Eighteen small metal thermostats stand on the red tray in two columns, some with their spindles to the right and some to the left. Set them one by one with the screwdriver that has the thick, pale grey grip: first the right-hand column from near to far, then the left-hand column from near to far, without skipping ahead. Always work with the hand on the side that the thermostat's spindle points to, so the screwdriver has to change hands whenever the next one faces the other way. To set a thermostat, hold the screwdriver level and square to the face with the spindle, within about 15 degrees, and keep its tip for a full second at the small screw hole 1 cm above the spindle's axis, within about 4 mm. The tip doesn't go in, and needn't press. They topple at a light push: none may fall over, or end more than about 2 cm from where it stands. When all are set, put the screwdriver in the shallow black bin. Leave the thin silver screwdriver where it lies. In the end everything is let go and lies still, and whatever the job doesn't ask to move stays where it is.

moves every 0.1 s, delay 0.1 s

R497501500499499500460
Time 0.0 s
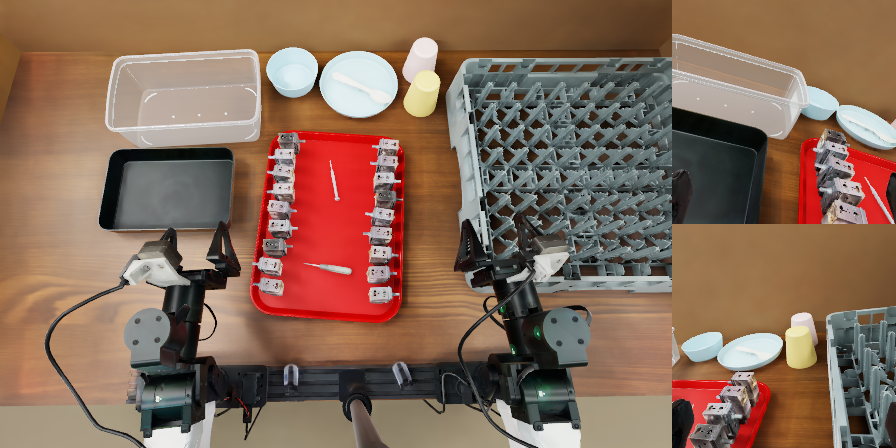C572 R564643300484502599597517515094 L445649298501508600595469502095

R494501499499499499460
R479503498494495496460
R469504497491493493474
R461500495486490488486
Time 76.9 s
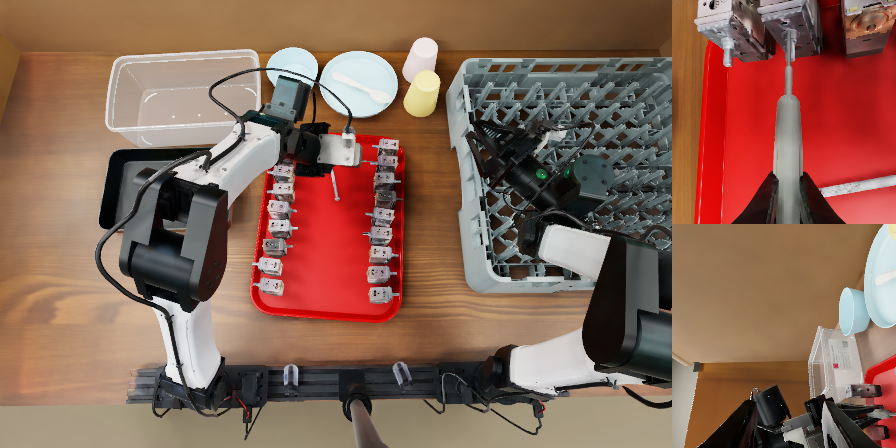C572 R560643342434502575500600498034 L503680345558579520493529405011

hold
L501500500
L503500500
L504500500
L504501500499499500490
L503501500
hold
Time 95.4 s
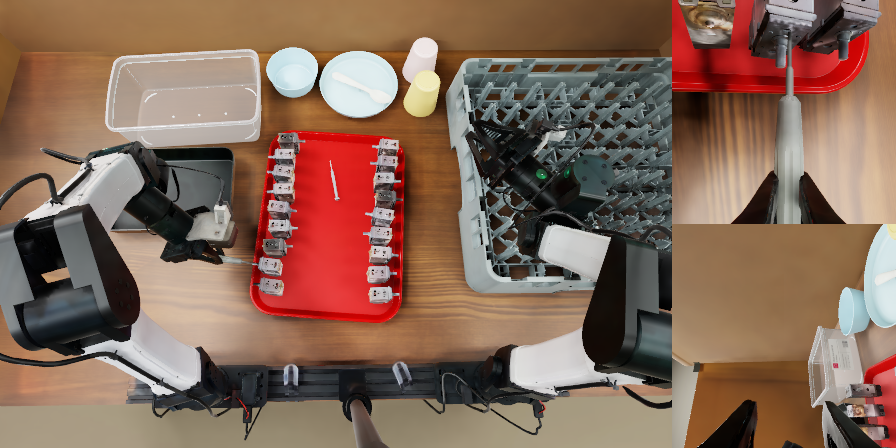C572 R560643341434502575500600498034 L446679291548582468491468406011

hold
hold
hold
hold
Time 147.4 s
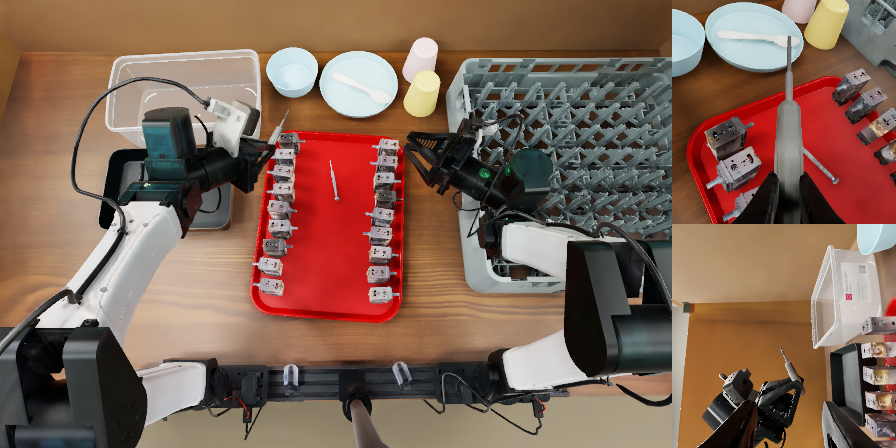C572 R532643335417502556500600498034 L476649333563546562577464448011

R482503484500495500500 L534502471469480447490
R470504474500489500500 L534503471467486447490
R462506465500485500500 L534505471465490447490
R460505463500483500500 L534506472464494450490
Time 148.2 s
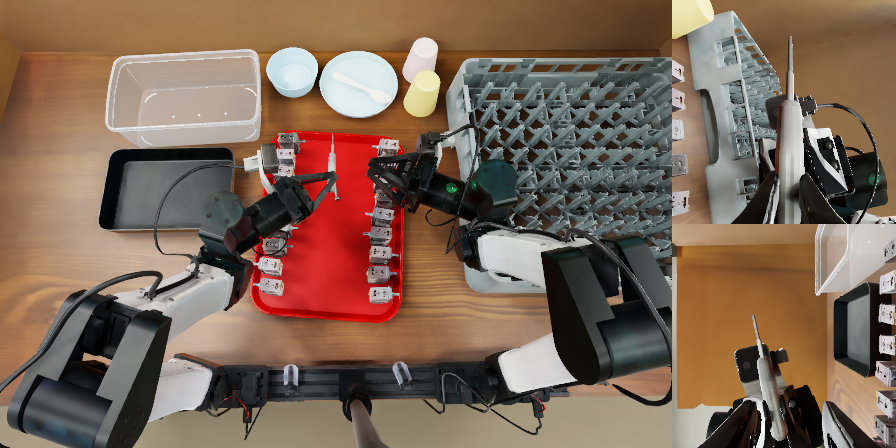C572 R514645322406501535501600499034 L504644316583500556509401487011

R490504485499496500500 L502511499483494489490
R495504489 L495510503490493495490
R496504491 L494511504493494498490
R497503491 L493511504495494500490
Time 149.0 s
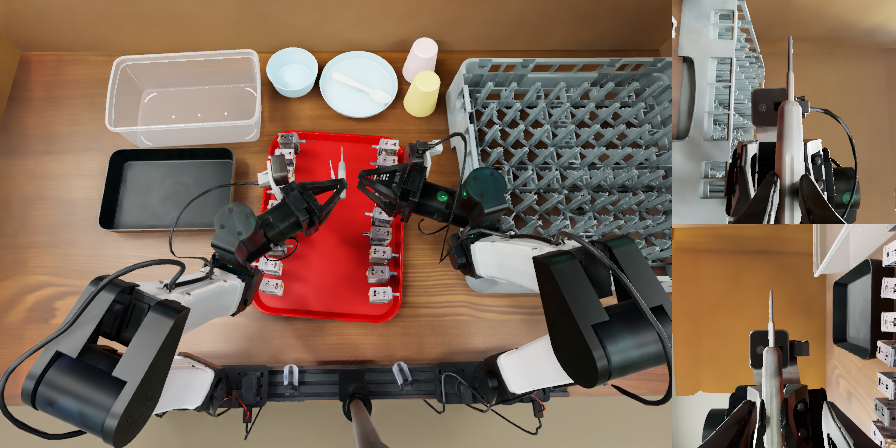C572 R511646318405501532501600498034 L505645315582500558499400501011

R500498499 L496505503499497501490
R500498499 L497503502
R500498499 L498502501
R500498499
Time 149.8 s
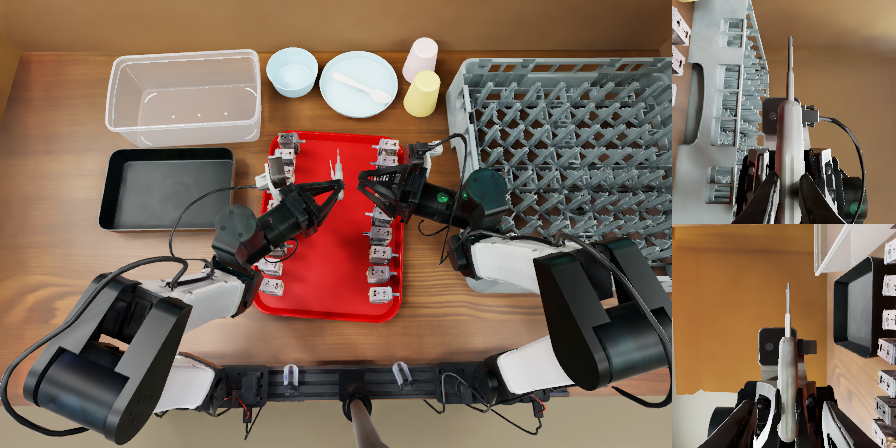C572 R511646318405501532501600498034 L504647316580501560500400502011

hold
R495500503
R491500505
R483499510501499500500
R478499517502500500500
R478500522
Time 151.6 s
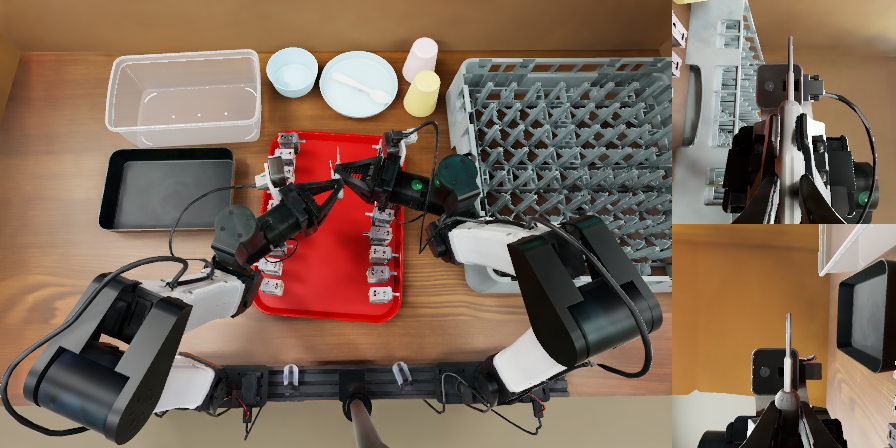C572 R501646322404501529501600500010 L504647316580501560500400501011

R500500501501500500490
R500500501500500500490
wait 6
L501499499500500500525
L501499499500500500525
L500499499500500500518
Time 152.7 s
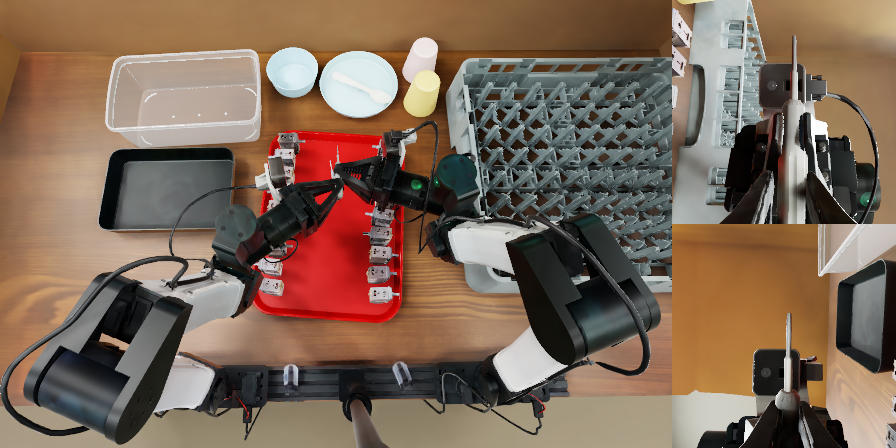C572 R501646323404500530501600501010 L504647316580502560501400503034

L500497500
R501501498 L500497500
R501501498 L500497500
R500501498 L500497500
R500501498 L500497500
R504501497 L497497498
R507501496 L494497496
R519501492504501497490 L480498486501498499500
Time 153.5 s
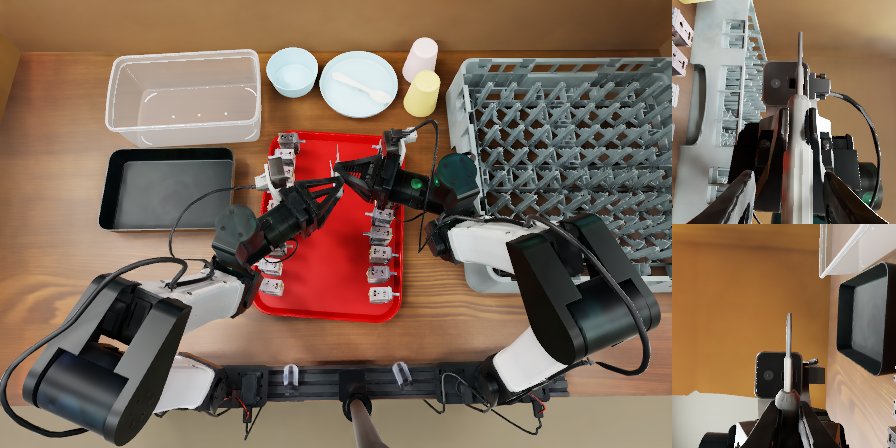C572 R501646323405500530501600501010 L504647315580501560500400502034

R531502488508503494490 L466500479500497500500
R530504496519505485490 L447497486501491500500
R521504506529505477490 L436493497501486499500
R507504515539503469490 L431495507501481500500
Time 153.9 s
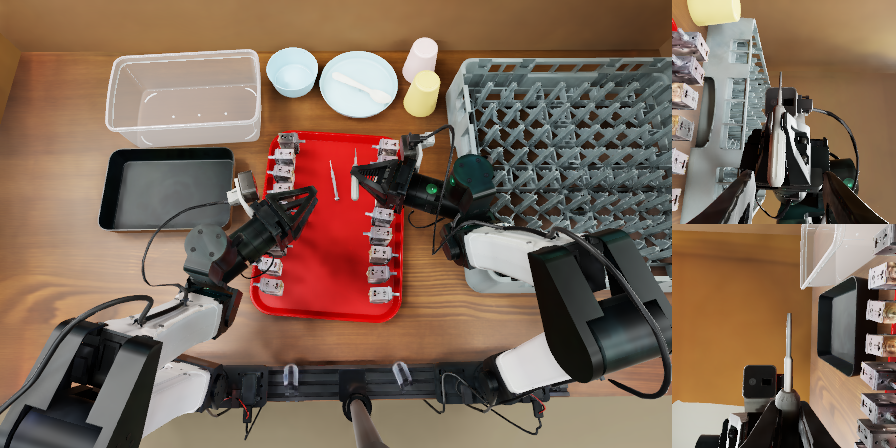C572 R510651322407512535515599504010 L487646312571501570500400502034

R500499525546502465490 L431497511500479500500
R496492532552498461490 L432497514500477500500
R493492532552495458490 L431498515500476500500
R493495531551489454490 L430498515500475500500
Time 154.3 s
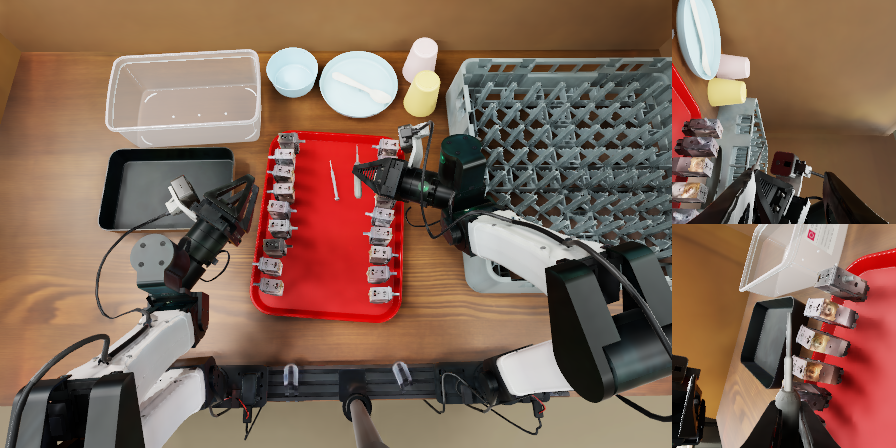C572 R509657329415535540550579536010 L462644317548500588499400501034

R494497531549486452490 L427498516500473500500
R496502531546480450490 L427496518500474500500
R496511530542477448490 L425494521500475500500
R497518529538471447490 L435491521501481500500
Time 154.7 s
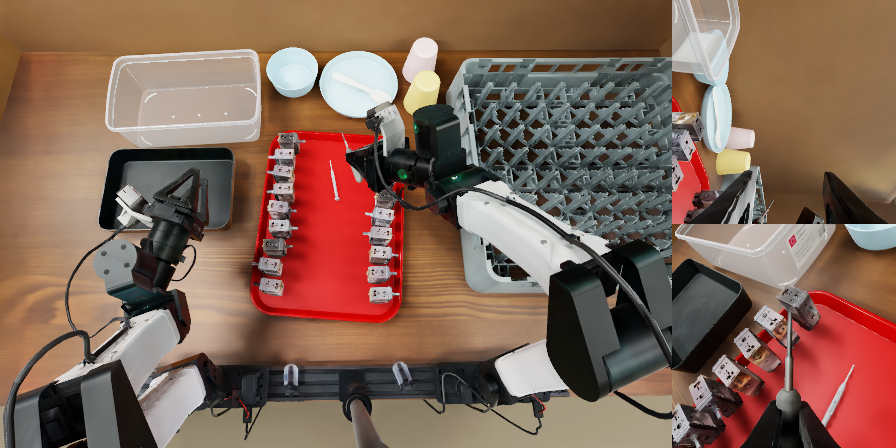C572 R507659337430558542566529570010 L439645321522502597499400502034

R496519528535467447490 L445492518501486500500
R494520528531462449490 L464494513501491500500
R491520526528459450490 L477494510501495501500
R487521524523462457490 L487495507501497501500
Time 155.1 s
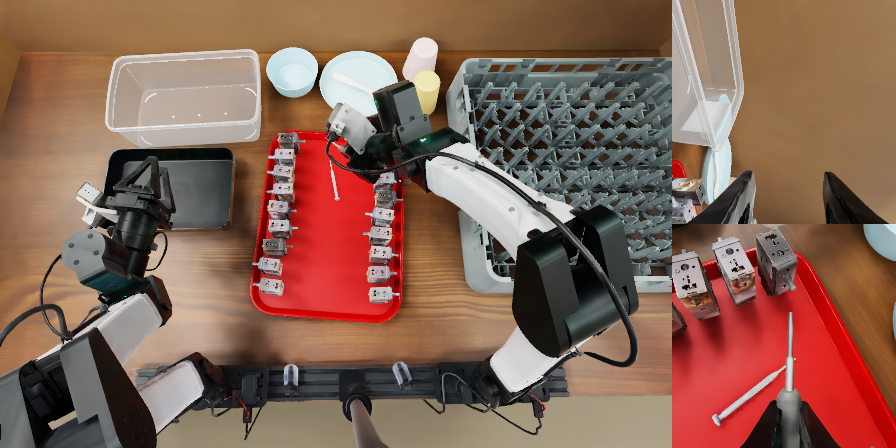C572 R505667343452580537536479591010 L427644324511502599498400502034

R485522522518465464490 L490495506
R485521518512477477490 L491496505
R485519516508487487490 L492496506
R490512510505494494490 L492496506
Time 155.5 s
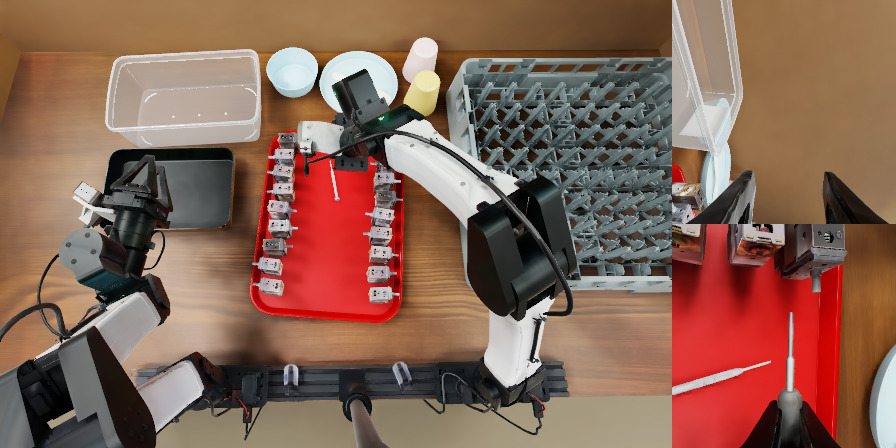C572 R500674348466587536500462593010 L426644324510502599498400502034

R492506507503497497490 L492496506
R494501505 L493497504
R494499505 L496498502
R494500503 L498499501
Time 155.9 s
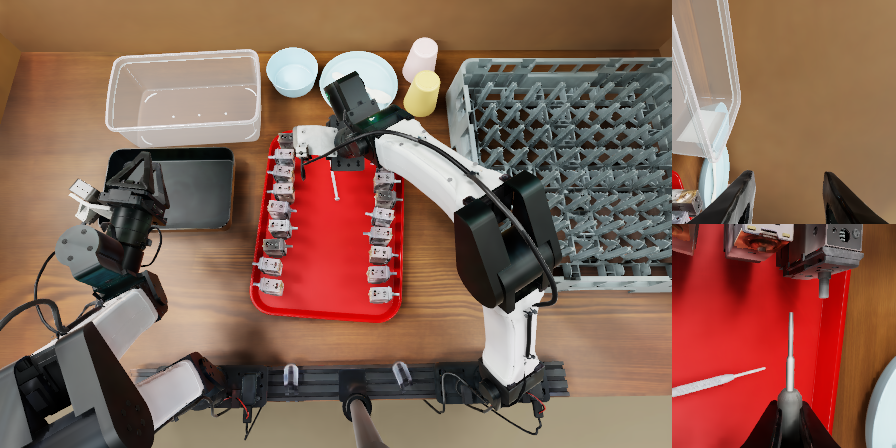C572 R499676350468587537497461592010 L424643325509501600499400501034

R494500503
R494500502
R495500502
R496501501
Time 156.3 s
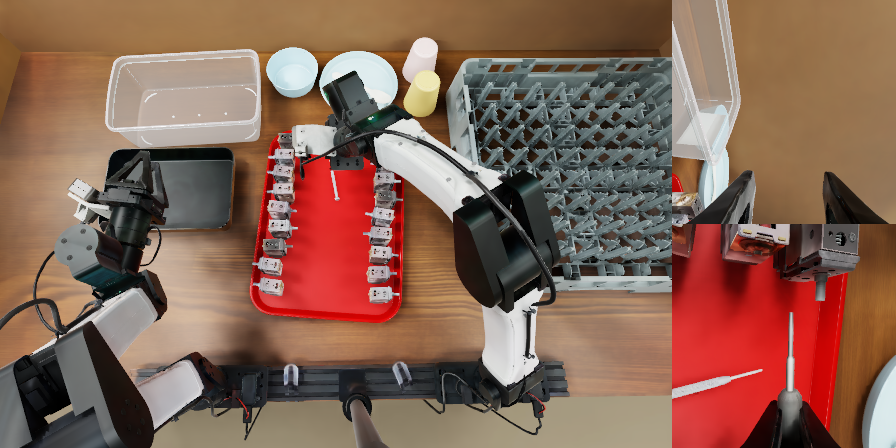C572 R498676350467587537497460592010 L424643326509501600499400501034

R497500501
hold
hold
hold
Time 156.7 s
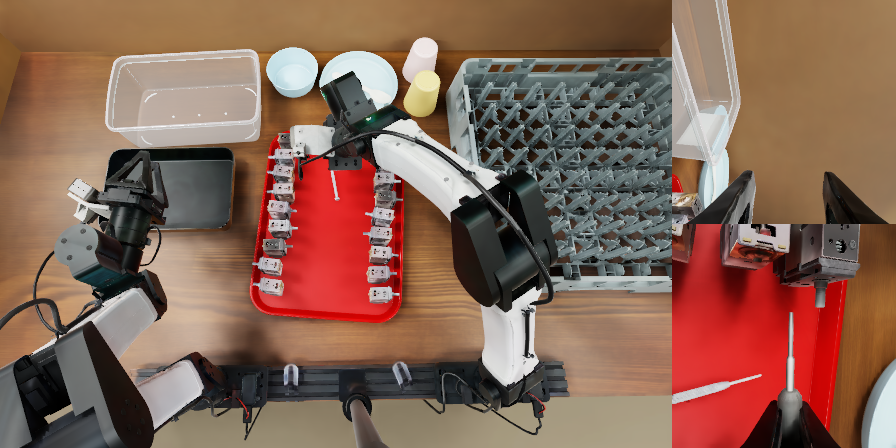C572 R498676350467587537497460592010 L424643326509501600499400501034

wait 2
R500501503
R500501506
R501503510
R503504513
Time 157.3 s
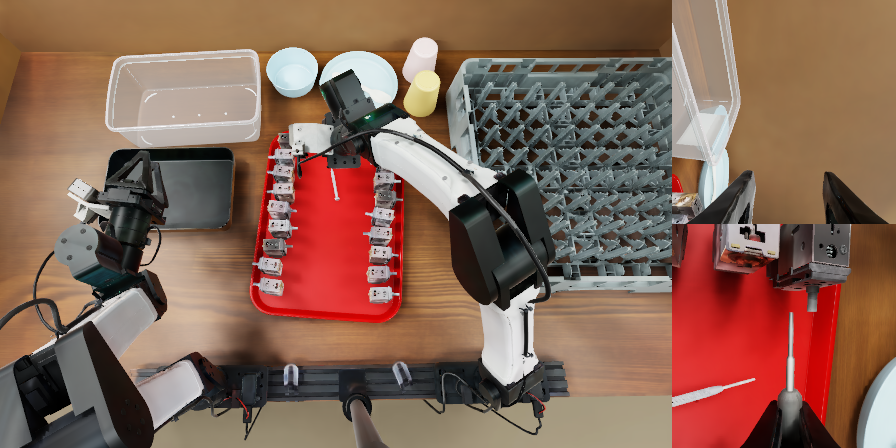C572 R497676352467586538497459591010 L424643326509501600499400501034

R503505513
R504506512
R503507509
R501507506
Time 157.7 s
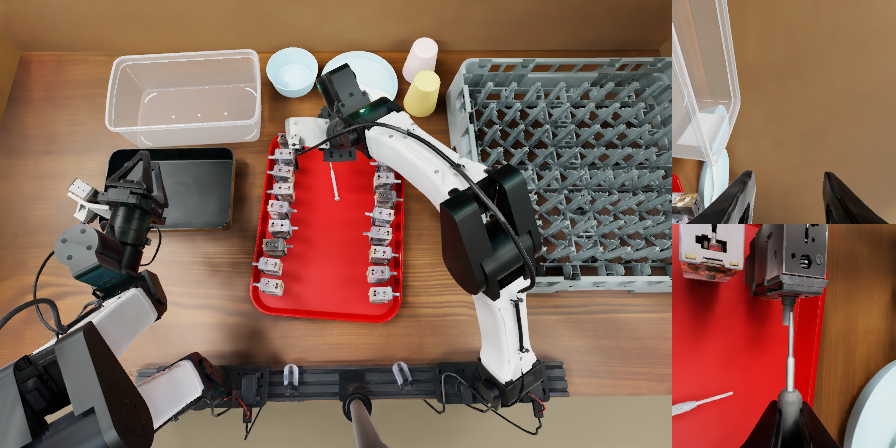C572 R495677356467586539496458591010 L424643326509501600499400501034

R499507503
R498507501
R499506499
R500505498
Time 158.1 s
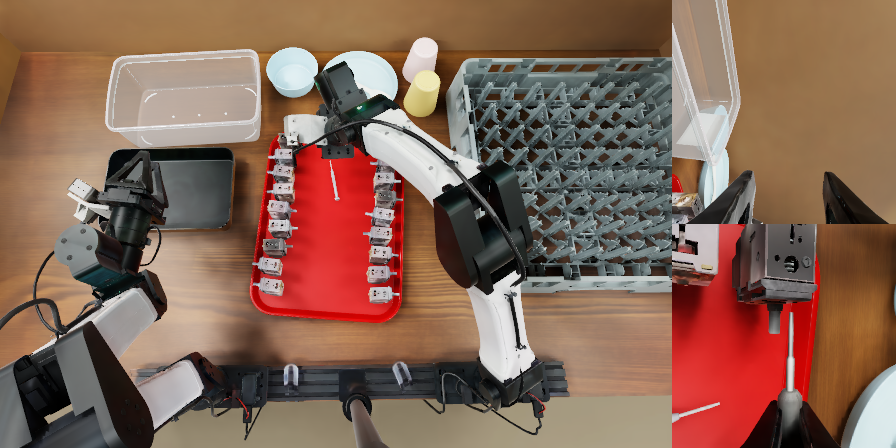C572 R494679358467586539496458591010 L424643326509501600499400501034

R501503498
R501502498
R502502497
R502503497
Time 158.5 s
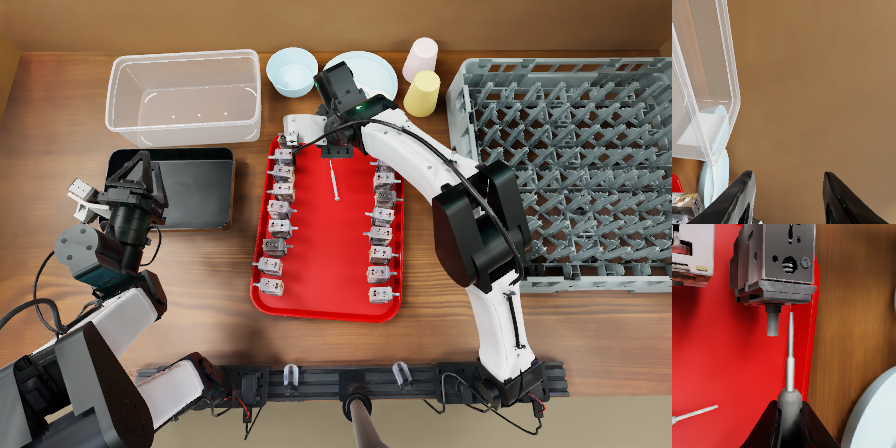C572 R494679358467586539496458591010 L424643326509501600499400501034

R502503497
R502503497
R501502498
R501502498
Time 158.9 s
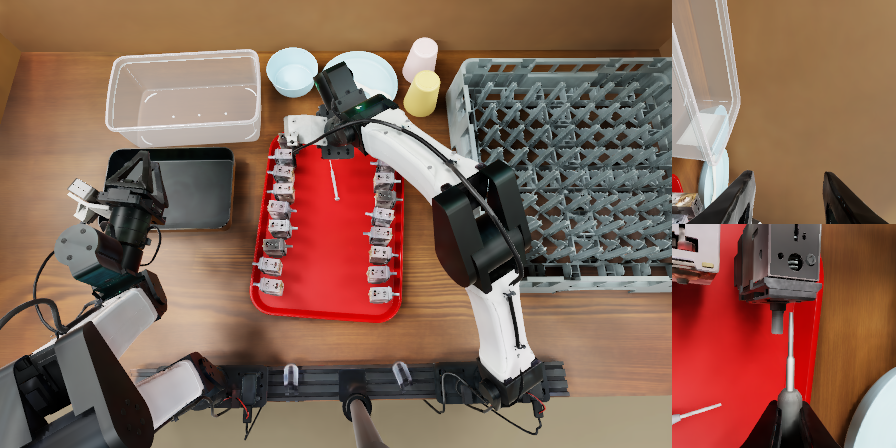C572 R494679358467586538496459591010 L424643326509501600499400501035

R501502499
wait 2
R499501499
R497502498
R497502499
R496501499
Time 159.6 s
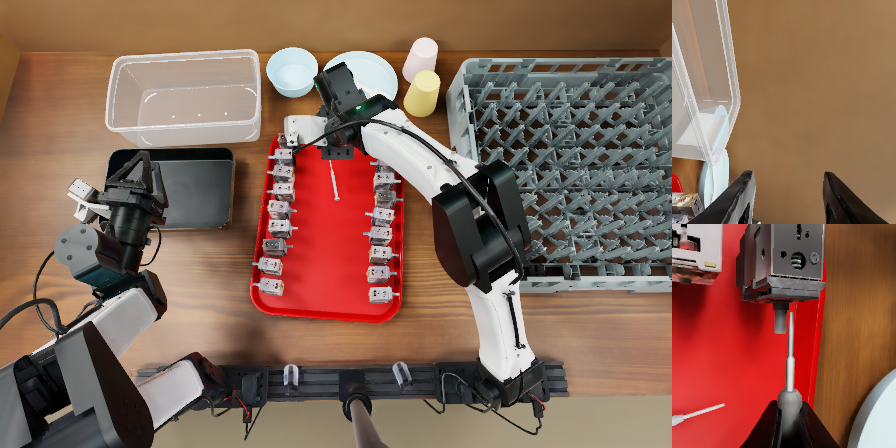C572 R494680357467587537497460591010 L424643326509501600499400501035

R496500499
R496498499
R496497500
R496497500
R497497500
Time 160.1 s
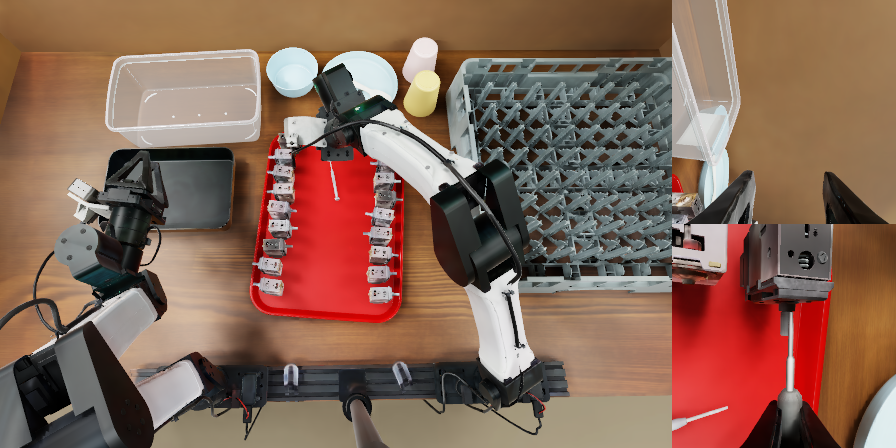C572 R494680357467587537497460592010 L424643326509501600499400501035

R498498501
R499498501
R500498501
hold
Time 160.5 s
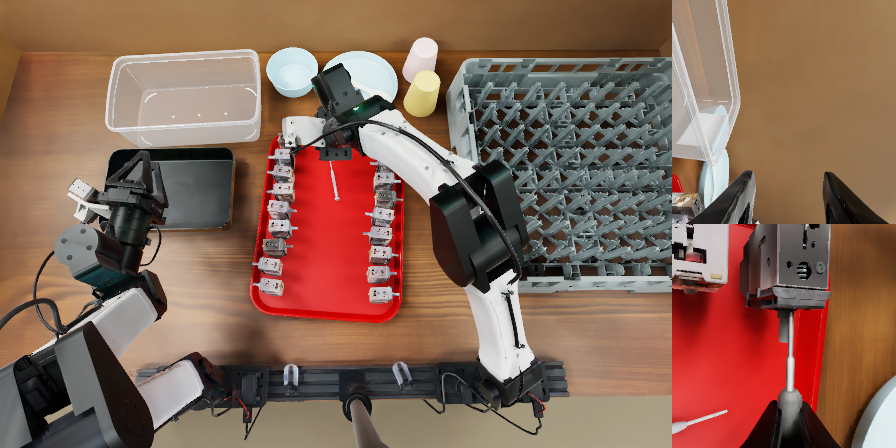C572 R493680357467587537497460591010 L424643326509501600499400501035

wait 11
R502497500
R504494500
R513481500500501501490
R521468501501503503490
R520454497499514517490 L502500500500501500500
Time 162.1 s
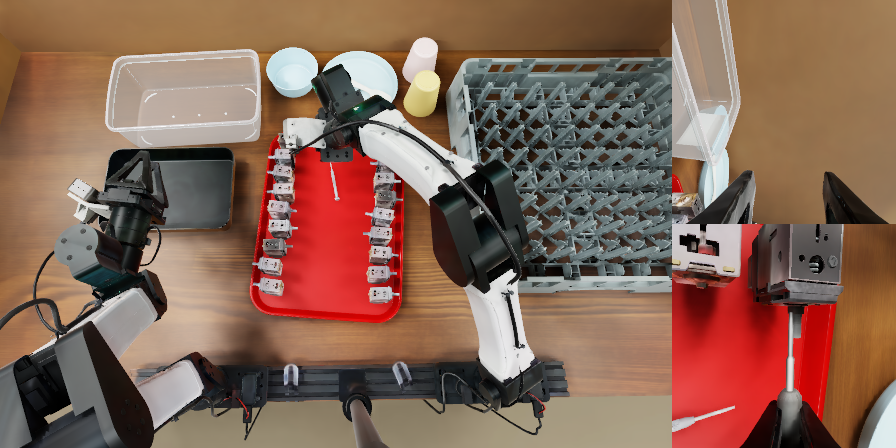C572 R495680356468588535497463593010 L424643326509501600499400501035

R520444494497525531490 L504500499
R514446487491533541490 L515501497500505500500
R508457479483535547490 L525502495500508500500
R503468473477532550490 L543503491500516500500
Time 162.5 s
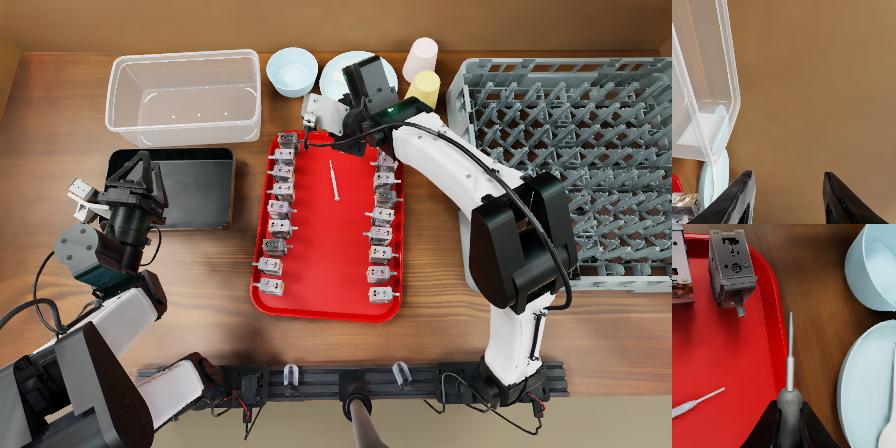C572 R500664355451574546535468588010 L425643326510501600499400501035

R501474470472530551490 L558505487500523500500
R501476469469527551490 L568507483500530500500
R501476469467524552490 L572507481500535500500
R502477468465519551490 L574506479500539500500
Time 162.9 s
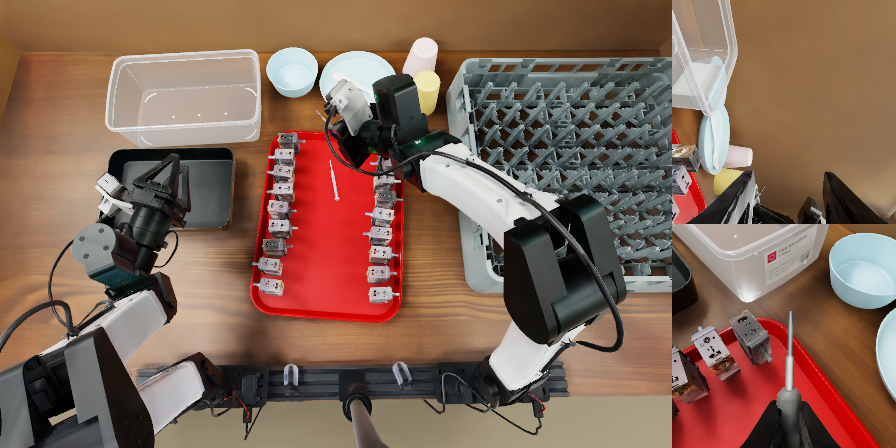C572 R499658349431553550565513575010 L441643324533501594499400501035

R504481467462515550490 L574509478499541500500
R504484465460510548490 L574510477499542500500
R504486463459506546490 L572506478501542500500
R504488461458502543490 L570501479502541500500
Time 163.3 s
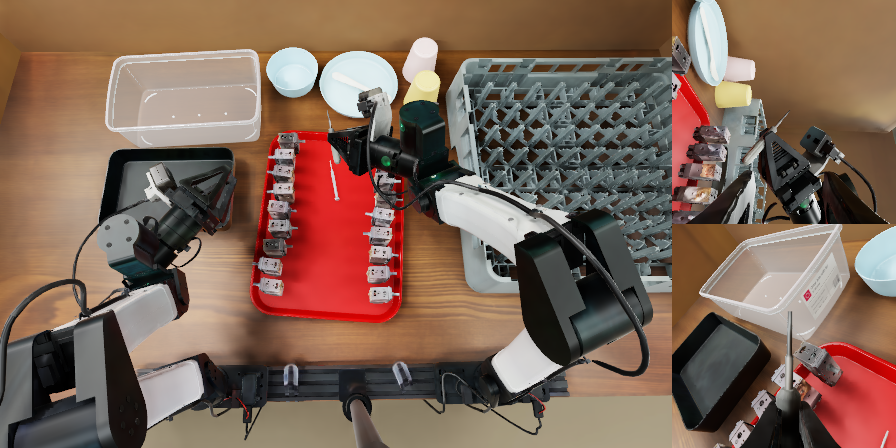C572 R499653341417529547554565554010 L463647319567502574499400503035

R504490461457498541490 L569501478502540500500
R504491460458495537490 L564501478502535500500
R505494460458492532490 L559502478502531500500
R505501463462492524490 L547501482502523500500
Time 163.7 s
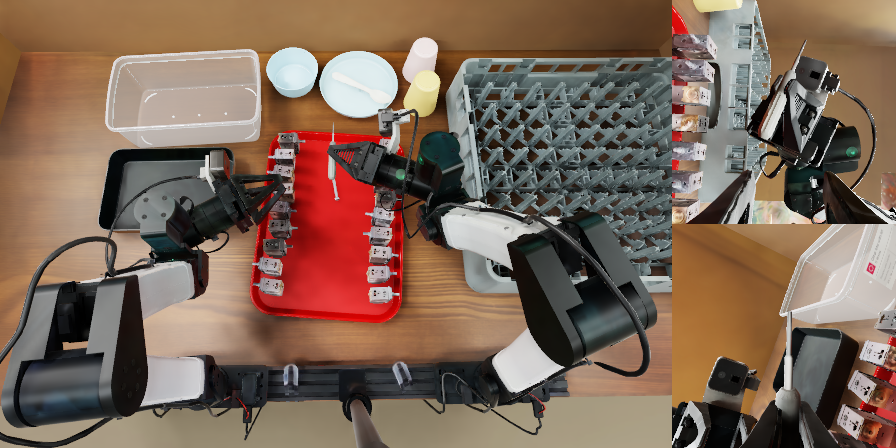C572 R499647330408507538519594528010 L484648315590501544499400504035

R505504468467492518490 L537500485502517500500
R505506477476494511490 L524500489502510500500
R504506485483496507490 L515499491502507500500
R504507491489498503490 L509500494501504500500
